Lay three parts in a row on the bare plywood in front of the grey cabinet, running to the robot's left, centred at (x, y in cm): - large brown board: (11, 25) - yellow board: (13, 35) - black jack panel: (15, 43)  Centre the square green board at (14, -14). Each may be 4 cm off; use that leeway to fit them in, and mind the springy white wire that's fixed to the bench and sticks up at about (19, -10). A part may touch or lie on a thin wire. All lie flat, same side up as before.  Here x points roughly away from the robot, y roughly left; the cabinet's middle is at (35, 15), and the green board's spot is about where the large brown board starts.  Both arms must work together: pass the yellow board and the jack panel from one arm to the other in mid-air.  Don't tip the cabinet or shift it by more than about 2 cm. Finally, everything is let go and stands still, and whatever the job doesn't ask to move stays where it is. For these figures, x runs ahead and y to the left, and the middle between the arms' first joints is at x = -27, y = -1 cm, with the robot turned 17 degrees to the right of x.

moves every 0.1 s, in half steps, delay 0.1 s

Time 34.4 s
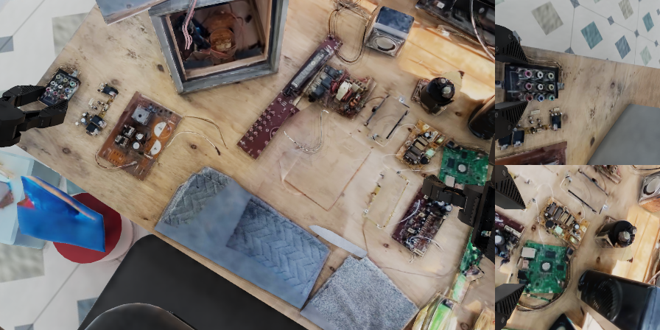C577 R594734291507591541599500483093e587623197 L402740338531579553587500450049e363616267

R550530519499510498500 L488516511
R535524515 L495504506
R515514507
R506506501
hold
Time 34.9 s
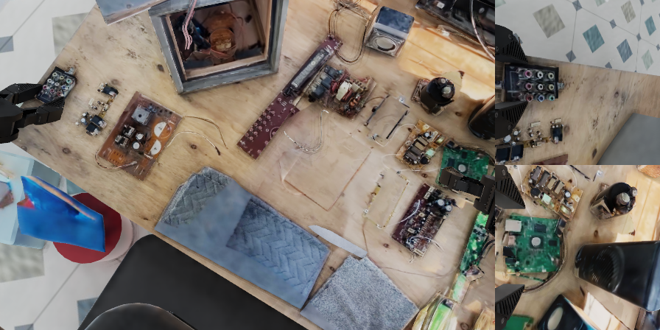C577 R604740295509591540597500477093e583626205 L399743340530579553587500451049e364620266

hold
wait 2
R501510502
R502518503500502500500
R502532503 L502508499
R501542502 L502516499
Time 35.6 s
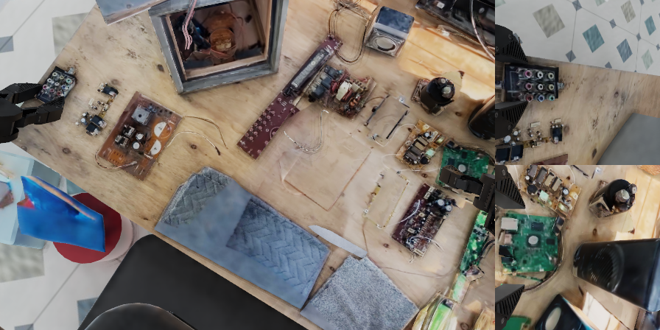C577 R604742296510591540597500476093e581627207 L399743341530579553587500451049e365620266

R499542498 L499522498
R499536498 L498524501
R499526498 L498518501
R499518496 L501512502
R499510496 L501506502
